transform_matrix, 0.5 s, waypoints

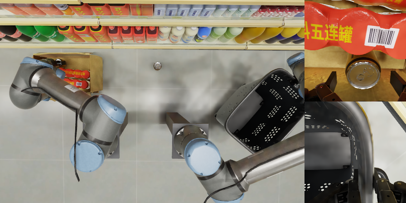R 302 -866 -683, 0 0 -100, 77 -64 0, 24. L 422 669 -1018, 20 0 -98, -4 100 -1, 87. Camera 231 -10 503, -6 -2 -100, 1 -100 2
right matrix: 0.639 0.770 0.004 0.302 0.770 -0.639 0.000 -0.866 0.002 0.003 -1.000 -0.683; gripper: 0.024
left matrix: -0.979 -0.045 0.198 0.422 -0.045 0.999 0.002 0.669 -0.198 -0.007 -0.980 -1.018; gripper: 0.087

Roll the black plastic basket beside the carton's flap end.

right matrix: 0.643 0.766 0.004 0.302 0.766 -0.643 0.000 -0.866 0.002 0.003 -1.000 -0.677; gripper: 0.000
left matrix: -0.979 -0.044 0.199 0.415 -0.044 0.999 0.005 0.669 -0.199 -0.004 -0.980 -0.877; gripper: 0.088
